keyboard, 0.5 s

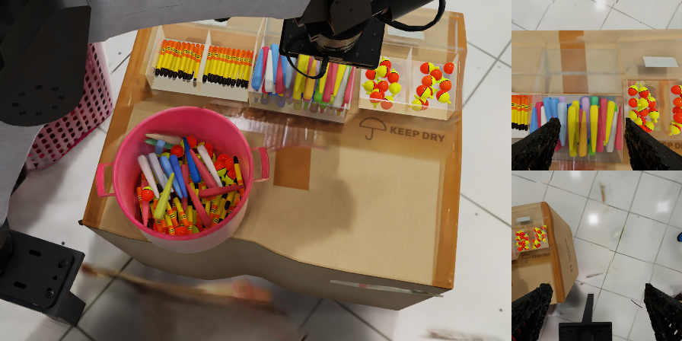R 400 422 258, 15 89 42, 94 -1 -33, 94. L 86 629 442, 6 89 45, 98 2 -18, 65. Camera 720, 0 92 40, 100 0 0

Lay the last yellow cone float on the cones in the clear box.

L> a10 r15 s3 q1 z29
